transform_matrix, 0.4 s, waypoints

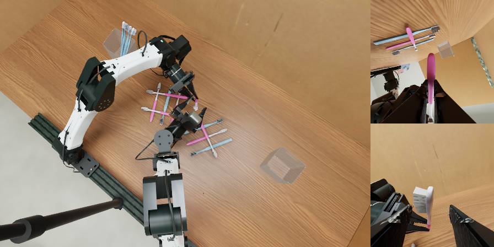R 411 -20 192, 100 -2 6, 0 -95 -31, 54. L 443 13 137, -13 -90 -41, 86 -31 40, 11. Camera 170 -147 946, 21 15 -97, 62 -79 1
right matrix: -0.062 0.002 0.998 0.411 -0.310 -0.950 -0.017 -0.020 0.949 -0.311 0.059 0.192; gripper: 0.054
left matrix: 0.488 0.862 -0.133 0.443 0.304 -0.311 -0.900 0.013 -0.818 0.399 -0.414 0.137; gripper: 0.011

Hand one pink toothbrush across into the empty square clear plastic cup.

right matrix: -0.061 0.004 0.998 0.412 -0.311 -0.950 -0.016 -0.019 0.948 -0.311 0.059 0.192; gripper: 0.011
left matrix: 0.496 0.858 -0.135 0.444 0.290 -0.310 -0.905 0.012 -0.819 0.410 -0.403 0.141; gripper: 0.000
